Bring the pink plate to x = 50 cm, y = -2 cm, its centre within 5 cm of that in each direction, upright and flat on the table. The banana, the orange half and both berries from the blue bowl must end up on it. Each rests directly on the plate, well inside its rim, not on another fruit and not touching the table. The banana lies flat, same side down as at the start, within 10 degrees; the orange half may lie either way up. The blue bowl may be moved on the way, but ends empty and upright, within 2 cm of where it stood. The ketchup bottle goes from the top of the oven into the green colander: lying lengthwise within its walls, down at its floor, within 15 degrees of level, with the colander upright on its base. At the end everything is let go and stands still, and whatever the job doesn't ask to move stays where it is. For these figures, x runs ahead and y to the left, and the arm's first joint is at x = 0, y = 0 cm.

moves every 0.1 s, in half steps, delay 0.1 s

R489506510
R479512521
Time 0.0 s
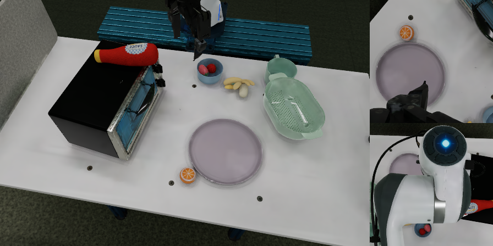C557 R501624383499600501447498585083e519539502

R449530550500510500500
R421544577498516500500
R397558605496528501500
R384566625496538501500
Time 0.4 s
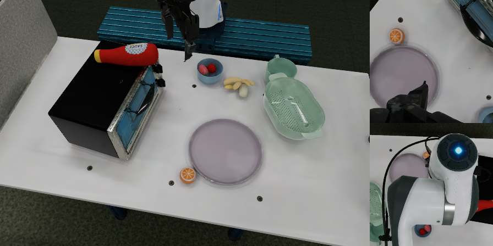C557 R493629389499600503452497588083e518539505

R383570635496544501500
R386570639496548501500
R388572639494550501500
R389574634494550503500
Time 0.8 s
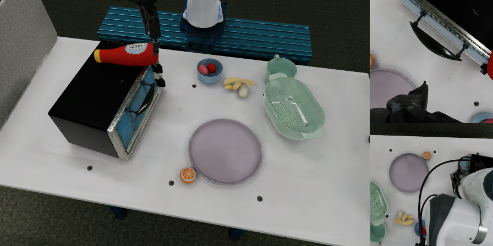C557 R474640407501600502472498596083e517537515

R396574627496544503500
R405572616496536503500
R432558585496524503500
R454546558497514505500
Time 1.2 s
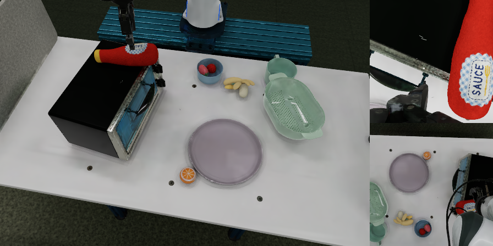C557 R457652425502600501494499600083e517536522

R478524530499504504500
R490508514
R495498507
R493494505
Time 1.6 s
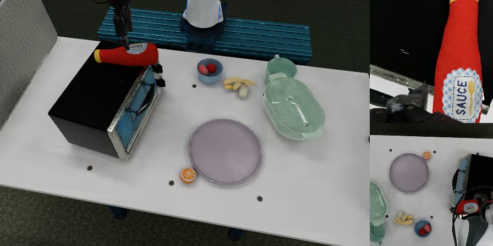C557 R454657430502600501498499600083e517536523

R493494505
R497496505
R499498504
hold
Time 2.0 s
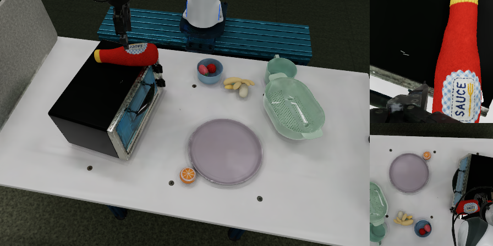C557 R453656431500600501497499600083e517536523

hold
hold
hold
hold
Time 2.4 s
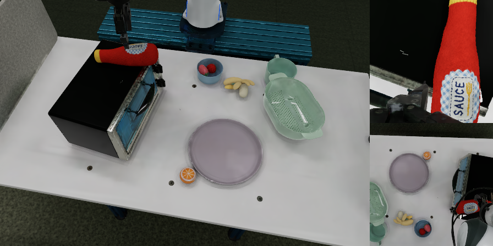C557 R453656431500600500497500600083e517536524

R491512495500506500500
R486524490500510500500
R483554484500512500500
R485580482502512500500
R492584485502510498500
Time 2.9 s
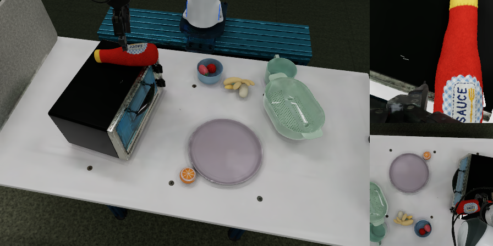C557 R452659430499600499500501600083e517536523

R498574490502508498500
R503556491501506496500
R507540493499506496500
R510524497499506496500
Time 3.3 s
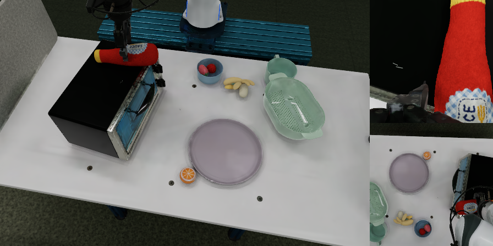C557 R450669430498600501501499600083e514537517

R514514500497506496500
R512508498497506496460
R512504496497506496460
R509500495497506496460
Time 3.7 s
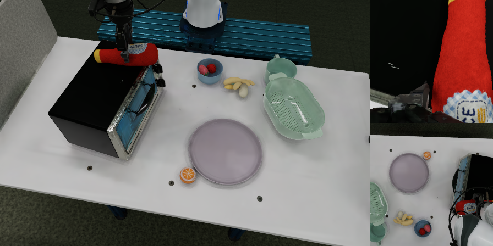C557 R451672431498600501501499600081e514537517

R509500495497506496460
R509500495497506496460
R510504497499506494460
R509504495499504494460
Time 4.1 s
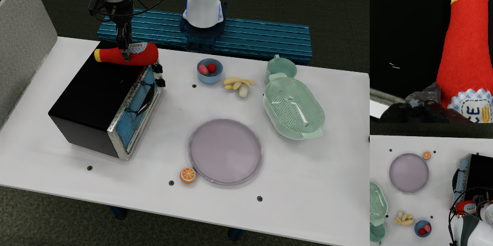C557 R451671431498600500502500600057e514537517

R508504497499504496460
R506504497
R506504499
R504504499
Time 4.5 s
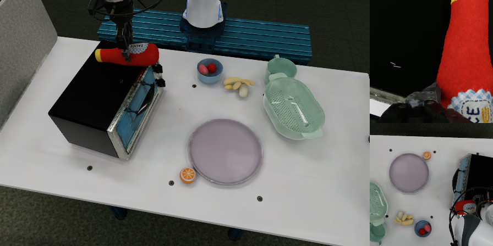C557 R452671430500600499504501600057e514537517

R504504499
R502504500
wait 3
R502486500
R502470500
R530450495502498500490
R557434491500496500490
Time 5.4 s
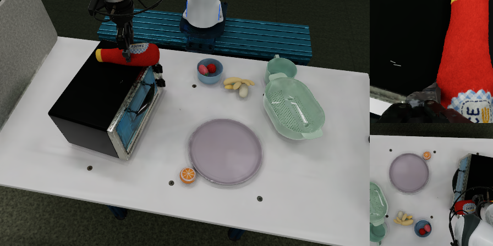C557 R453671430500600500504500600057e514537517

R606434482498484502490
R645442480498474502490
R673462481496454503490
R684478486496440503490
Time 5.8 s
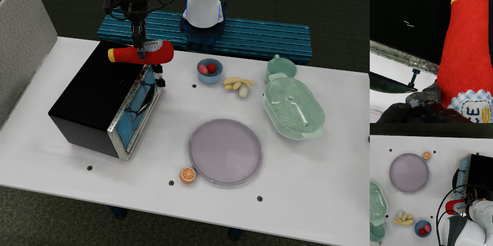C557 R468666426501600501495499600057e518536521

R684492488496428503490
R680500488496420501490
R676506485496416499490
R673508479494414499490
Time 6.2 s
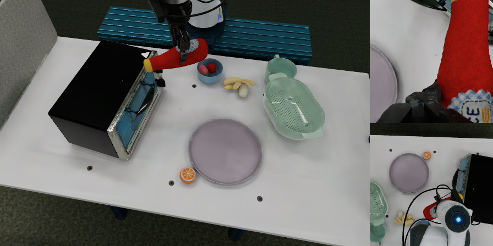C557 R499667423500600503461497592057e522536526

R670512472492412499490
R669516466492412499490
R668522462492412499490
R670528458494412499490
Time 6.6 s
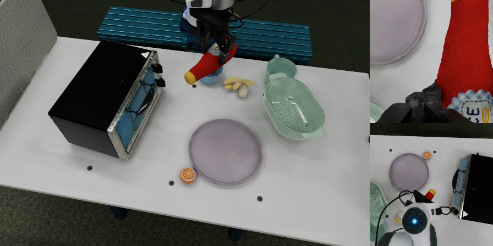C557 R527670421500600503425498566057e524536525

R671528453495412497490
R674528447495412497490
R675532443495412497490
R677534440495412497490
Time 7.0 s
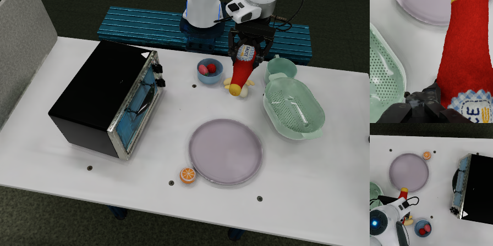C557 R554676419499600502404499528057e527537516

R677540440496418499490
R674544437496424499490
R658550435494440501490
R646554433494454501490
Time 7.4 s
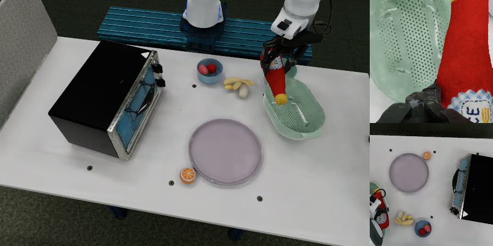C557 R582683416500600503401501490057e533540502

R604550439494470501490
R568544443494482501490
R531524449492490501490
R509504454490494502490
